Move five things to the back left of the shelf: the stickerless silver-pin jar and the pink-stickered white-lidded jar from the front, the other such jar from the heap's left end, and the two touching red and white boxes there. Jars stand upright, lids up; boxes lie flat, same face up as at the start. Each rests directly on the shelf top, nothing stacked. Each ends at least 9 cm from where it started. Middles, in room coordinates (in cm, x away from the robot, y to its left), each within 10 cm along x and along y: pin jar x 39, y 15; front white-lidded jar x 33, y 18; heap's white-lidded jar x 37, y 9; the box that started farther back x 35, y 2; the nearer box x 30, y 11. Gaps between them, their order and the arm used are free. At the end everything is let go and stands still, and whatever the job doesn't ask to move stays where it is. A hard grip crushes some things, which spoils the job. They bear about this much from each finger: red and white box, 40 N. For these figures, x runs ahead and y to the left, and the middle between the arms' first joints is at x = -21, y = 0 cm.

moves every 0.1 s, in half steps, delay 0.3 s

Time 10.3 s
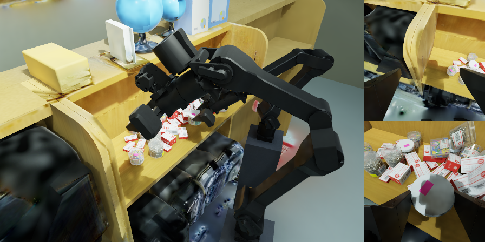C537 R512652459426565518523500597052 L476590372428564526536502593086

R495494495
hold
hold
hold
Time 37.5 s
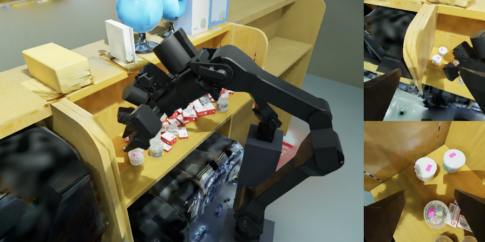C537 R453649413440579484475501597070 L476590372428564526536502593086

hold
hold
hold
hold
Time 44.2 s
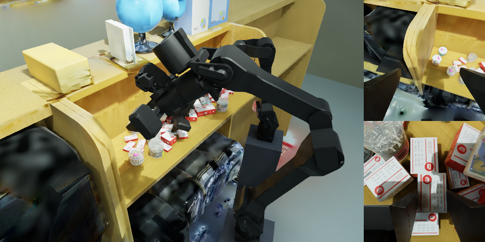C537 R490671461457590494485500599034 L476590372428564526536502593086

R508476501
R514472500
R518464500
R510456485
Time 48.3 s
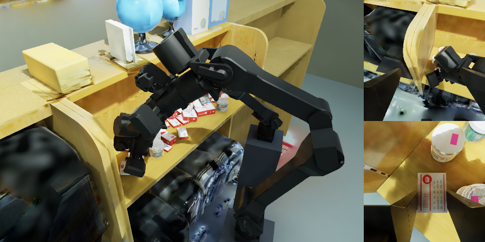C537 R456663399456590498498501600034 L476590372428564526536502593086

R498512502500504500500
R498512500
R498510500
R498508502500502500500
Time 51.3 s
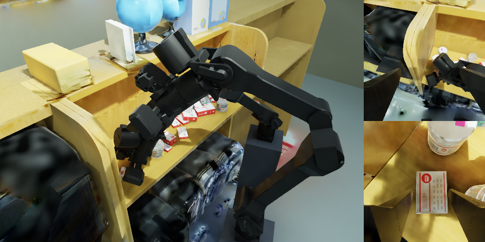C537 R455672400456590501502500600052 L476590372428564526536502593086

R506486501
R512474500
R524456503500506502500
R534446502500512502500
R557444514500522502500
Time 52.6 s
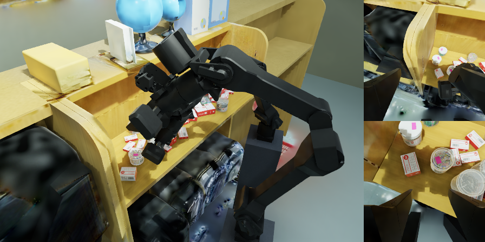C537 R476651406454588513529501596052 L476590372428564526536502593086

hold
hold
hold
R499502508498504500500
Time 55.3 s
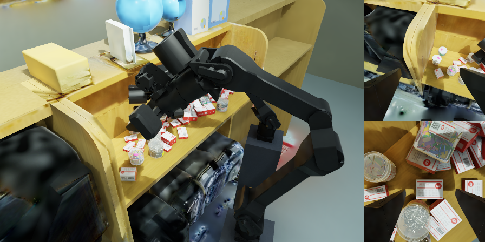C537 R477660458493594534598501517072 L476590372428564526536502593086

R502506502
R502508502
R500510502
R499508504
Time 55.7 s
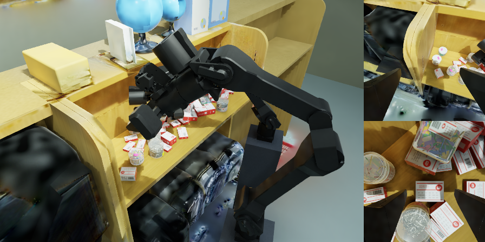C537 R477662458493594534599501517070 L476590372428564526536502593086

R500510502
R500510502
R500506502
R501508504
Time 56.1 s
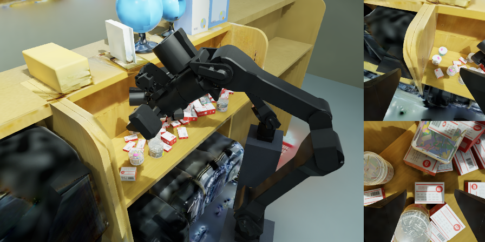C537 R477663459493594534599501517070 L476590372428564526536502593086

R499508504
R500510502
R500508502
R500508502
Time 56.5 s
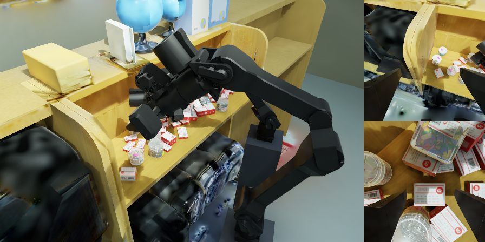C537 R477665459493594534599501517070 L476590372428564526536502593086

R499508504
R500508502
R500508502
R500508502
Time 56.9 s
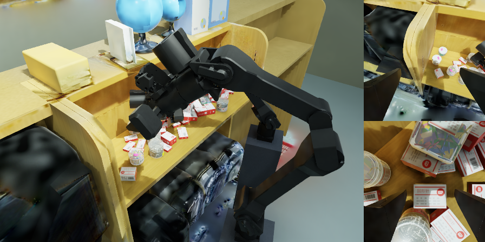C537 R477666460493594534599501517070 L476590372428564526536502593086

R500508502
R500510502
R499510504
R499510504
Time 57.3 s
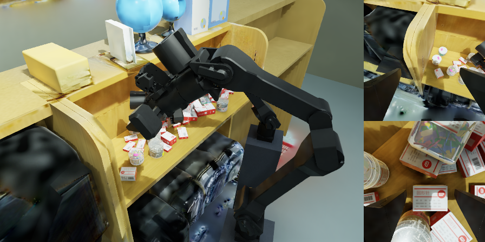C537 R477668460493594534599501517070 L476590372428564526536502593086

R500508502
R500506502
R500510502
R500510502
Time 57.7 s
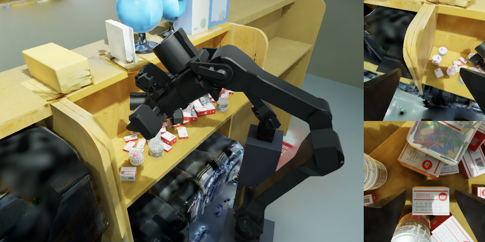C537 R477670461493594534599501517070 L476590372428564526536502593086

R500506502
hold
hold
hold
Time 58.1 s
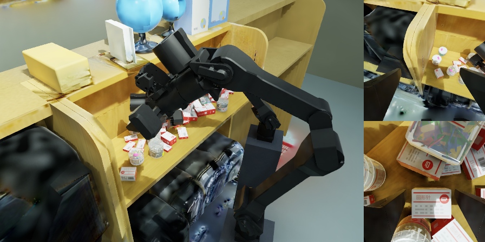C537 R477671461493594534599501517070 L476590372428564526536502593086

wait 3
R500502498500502500495
R500500500500502500495
R500500500500500500492
R500500500500500500492
R502502500500500500495
R500500500500500500492
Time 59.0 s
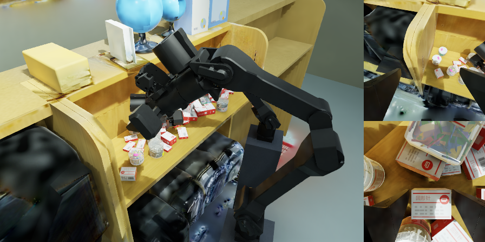C537 R477671461494594534599501517063 L476590372428564526536502593086

R500500500500500500492
R500500500500500500492
R500500500500500500492
R500500500500500500495
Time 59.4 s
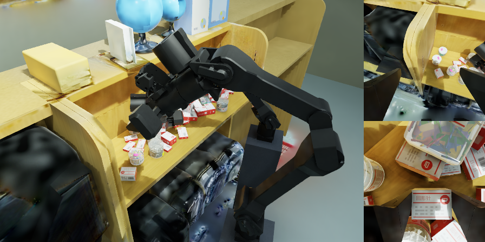C537 R477671461493594534599501517049 L476590372428564526536502593086

R500500500500500500506
hold
hold
R502498500
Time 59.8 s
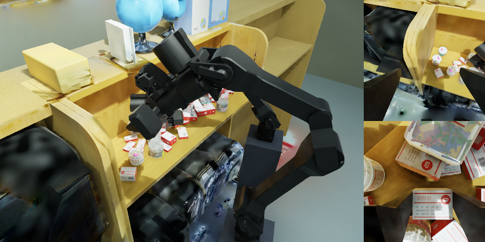C537 R477671461494594534599501517048 L476590372428564526536502593086

R504496503
R507492505
R509490505
R511486508
R513486508
R513484508502498500500
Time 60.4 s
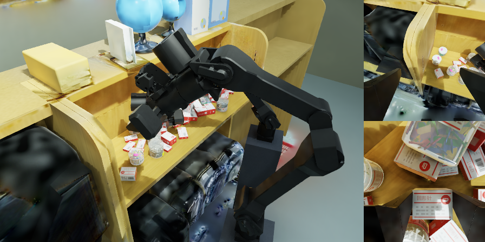C537 R478671462494594534599501517048 L476590372428564526536502593086

R513482508502494502500
R509480505505482505500
R508478501511470508500
R504480499513466510500
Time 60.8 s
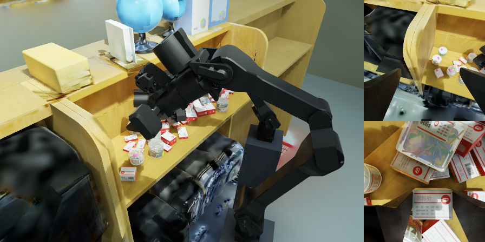C537 R480668463493594534598501518048 L476590372428564526536502593086

R501478494513466510500
R497478492511466510500
R495478491511466510500
R495478489511466510500
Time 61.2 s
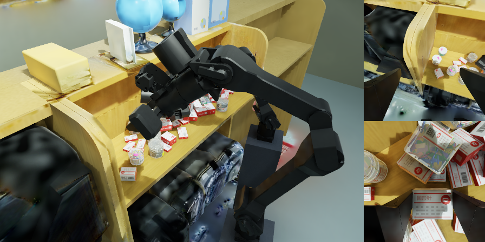C537 R482664463481591537593504537048 L476590372428564526536502593086

R495480489513466510500
R493478489513466510500
R494478487513466510500
R495478489511468510500
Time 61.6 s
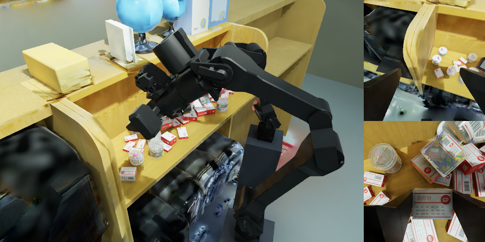C537 R481659461466586537581507558048 L476590372428564526536502593086

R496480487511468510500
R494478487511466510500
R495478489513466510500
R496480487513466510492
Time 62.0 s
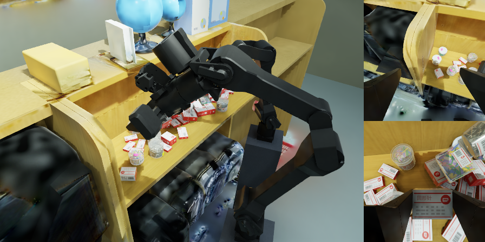C537 R480656459454582535567507574048 L476590372428564526536502593086

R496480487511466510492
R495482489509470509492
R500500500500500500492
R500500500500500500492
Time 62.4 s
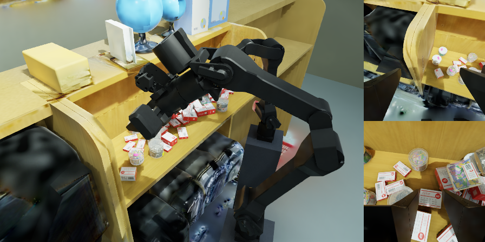C537 R479651456440575527545504589031 L476590372428564526536502593086

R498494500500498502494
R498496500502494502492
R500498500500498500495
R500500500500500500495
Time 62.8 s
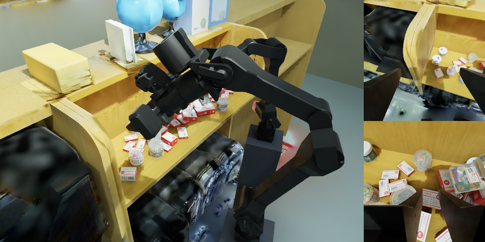C537 R479650455437574524539503592018 L476590372428564526536502593086

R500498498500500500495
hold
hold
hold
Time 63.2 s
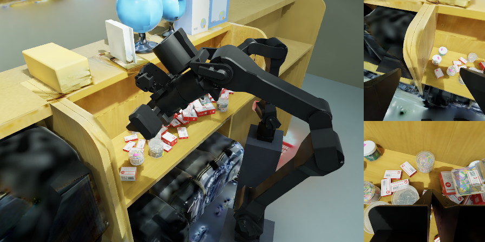C537 R478650455436573523537503593000 L476590372428564526536502593086

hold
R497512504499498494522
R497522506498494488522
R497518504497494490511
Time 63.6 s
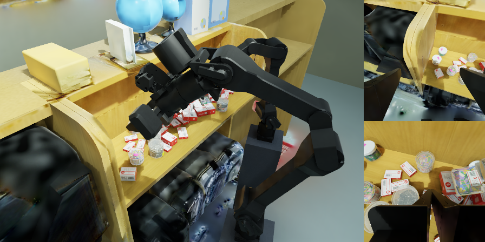C537 R478650455436573523537503593000 L476590372428564526536502593086

R498516502497494490500
R498518502499496490500
R500520502498494488500
R499518504497494490500
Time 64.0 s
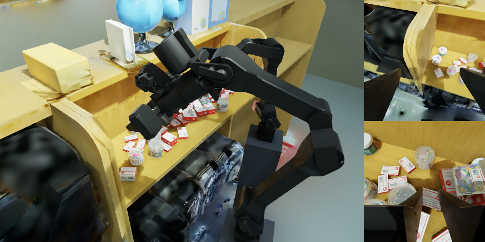C537 R478653456440577520534502594022 L476590372428564526536502593086

R498516502497494490500
R498514502499496492500
R500510500499496494500
R500510502499498494500
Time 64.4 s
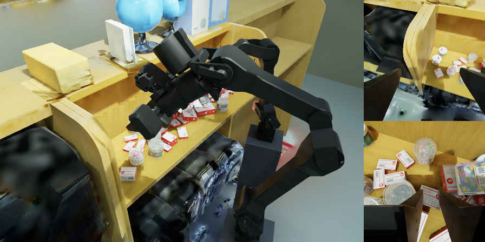C537 R477657456445582517531502595022 L476590372428564526536502593086

R500512502499498494500
R500510502499498494500
R500510502499496494500
R500510502499496494500
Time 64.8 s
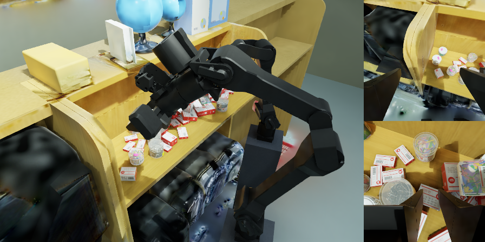C537 R477659457449584515529501596022 L476590372428564526536502593086

R500510502499496494500
R500510502499498494500
R498508500499498494500
R498508500
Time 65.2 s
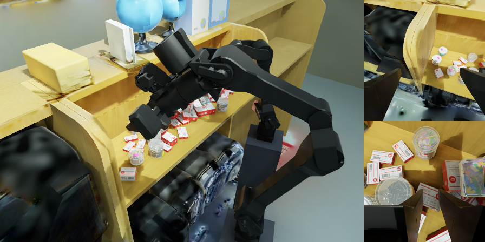C537 R477661457452587513527501596022 L476590372428564526536502593086

R500508500499496496500
R500510500499496494500
R498510502499496494500
R500506502
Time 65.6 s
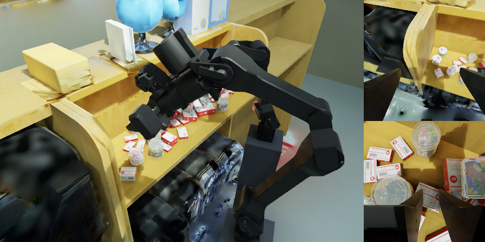C537 R477662457455588512526500596022 L476590372428564526536502593086

hold
hold
hold
R500510500
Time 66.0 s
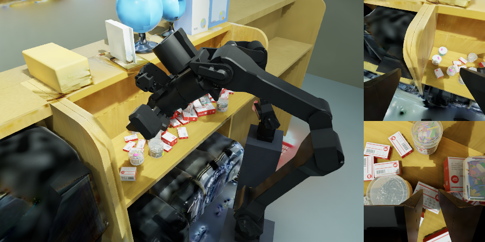C537 R477664458457590511524500597022 L476590372428564526536502593086

R500518500
R502518500
R500512498
R500512498
R500512500
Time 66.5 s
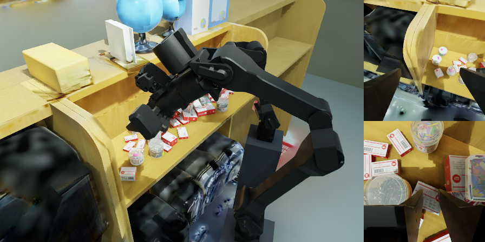C537 R477666458457590510524500597022 L476590372428564526536502593086

R500510500
R504508501500506498500
R508506501500510498500
R509506505500516498500
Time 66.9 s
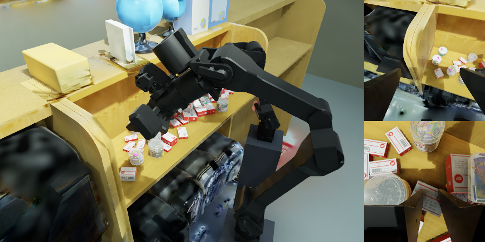C537 R476667458457589510524500597022 L476590372428564526536502593086

R511508508498522498500
R513506508498530498500
R515506508498532498500
R511506506500522498500
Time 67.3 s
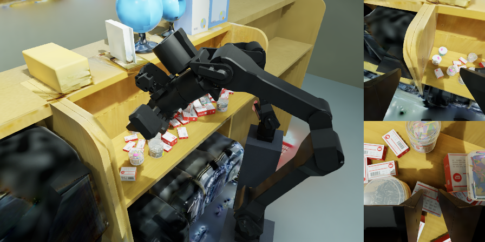C537 R477667458457589514531501595022 L476590372428564526536502593086

R509506505500520498500
R509506505498524498500
R511506506498526498500
R513508506498528498500
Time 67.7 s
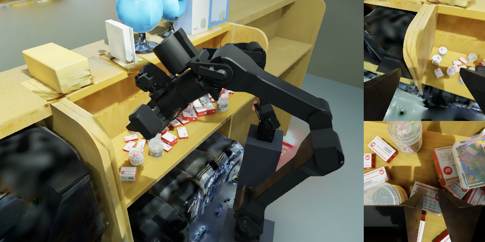C537 R478667460460589521548501588022 L476590372428564526536502593086

R513506508500528498500
R513506506498528498500
R513506506498528498500
R511506506498530498500
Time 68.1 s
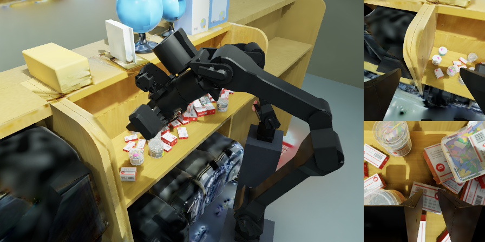C537 R479667461464589527563502578022 L476590372428564526536502593086

R511508506499528496500
R511506506501528496500
R513506506500530498500
R512506504500518498500
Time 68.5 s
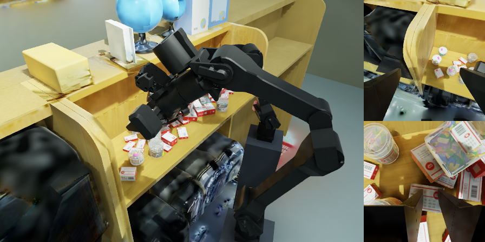C537 R481667462470589533578503563022 L476590372428564526536502593086

R506506503498508498500
R506508501
R504506501
R506506501
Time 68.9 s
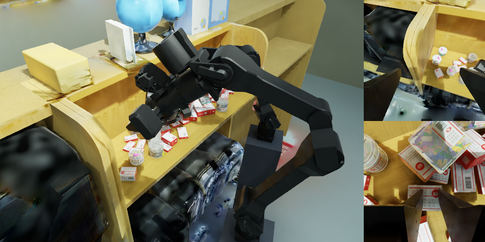C537 R482667463476590537587503550022 L476590372428564526536502593086

R506506501
R504506501
R504506501
R504506501
R506506501
R510506503498508498500
R512506504498516498500
R513506506497524496500
R517506506495526495500
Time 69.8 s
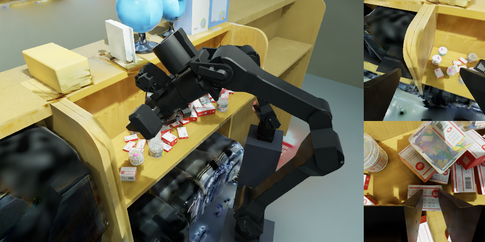C537 R482667463476590537587502550022 L476590372428564526536502593086

R517506508495526495500
R516506504495522495500
R510506503498512498500
R506506503
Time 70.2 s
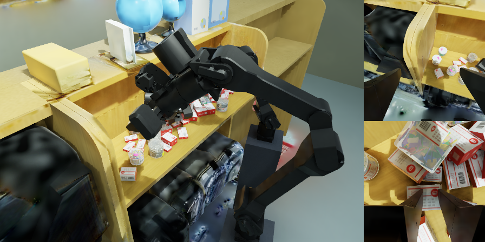C537 R484667464483591538594503535022 L476590372428564526536502593086

R504498501
R504488501
R505476495
R503466492
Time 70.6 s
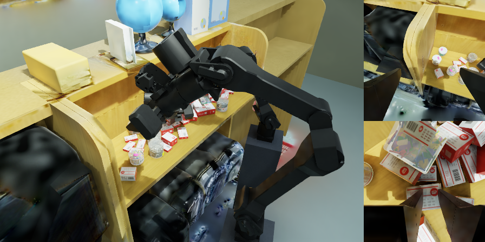C537 R486667465487592538596503528022 L476590372428564526536502593086

R501476494
R502492498
hold
hold
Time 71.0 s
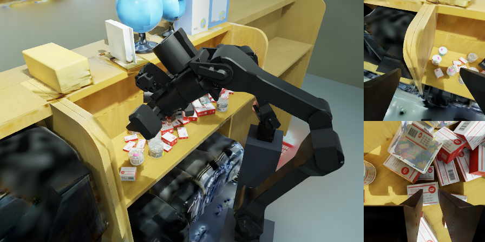C537 R487663464488592538596501528022 L476590372428564526536502593086

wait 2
R496498497498496500540
R492498497498492498540
R491498495498490500530
R493498495498490500509
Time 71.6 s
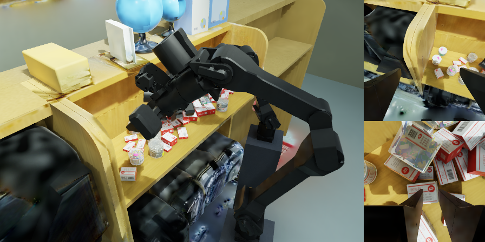C537 R487663464488592538596501528029 L476590372428564526536502593086

R493498495498490500500
R491498495498488498500
R493498495498490498500
R494498497
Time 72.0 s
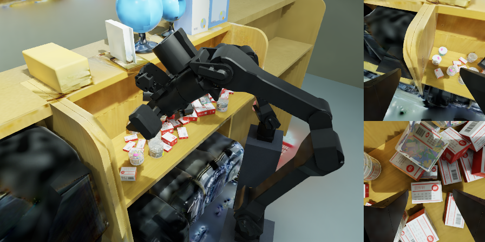C537 R485662463486593535594501534065 L476590372428564526536502593086

hold
hold
hold
hold
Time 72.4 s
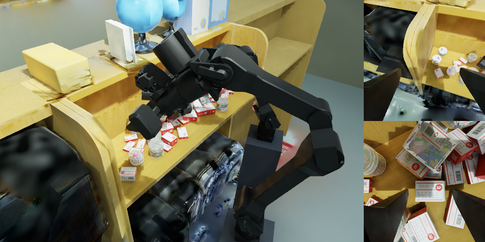C537 R484662462485593534592500539065 L476590372428564526536502593086

R500504500
R500508502
R500510502
R498510502
R498508502
R500506502
R502506502
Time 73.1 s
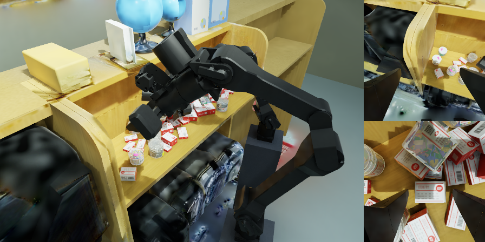C537 R484663463485593534592500539065 L476590372428564526536502593086

R500508502
R500510502
R500510502
R500510502
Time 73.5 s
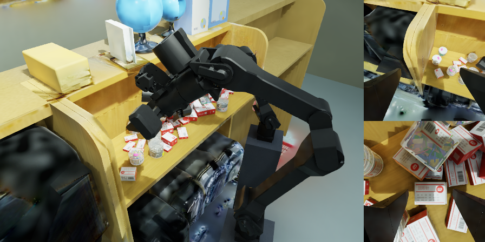C537 R484665463485593534592500539065 L476590372428564526536502593086

R497508504500498500500
R498510502
R500510502
R500510502
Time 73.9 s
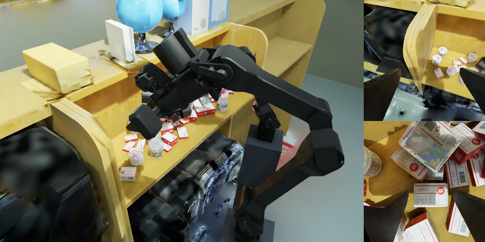C537 R483666464485593534592500539065 L476590372428564526536502593086

R500510502
R499510504
R499508504
R500510502
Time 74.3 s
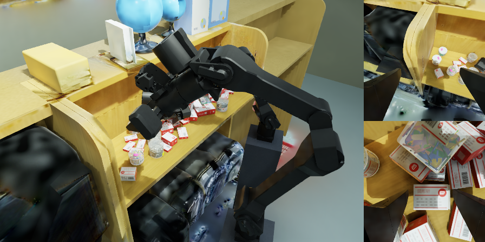C537 R483668464485593533592500540065 L476590372428564526536502593086

R498510502
R500510502
R500506502
hold
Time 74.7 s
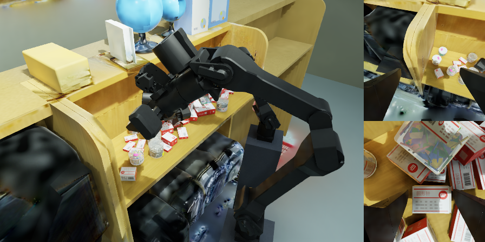C537 R483670464485593533592500540065 L476590372428564526536502593086

hold
hold
hold
R500500500500500500495
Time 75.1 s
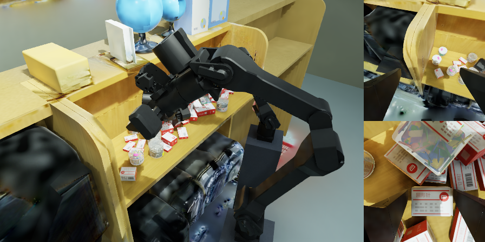C537 R483671465485593533592500540065 L476590372428564526536502593086

R500500500500500500495
R500500500500500500492
R500500500500500500492
R500500500500500500492
R500500500500500500492
R500500500500500500495
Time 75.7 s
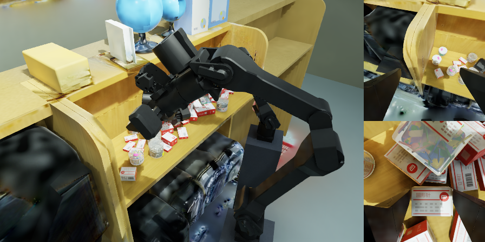C537 R483671465485593533592501540054 L476590372428564526536502593086

R500500500500500500495
R500498498500500500492
R502494498500500500495
R502490498500500500495
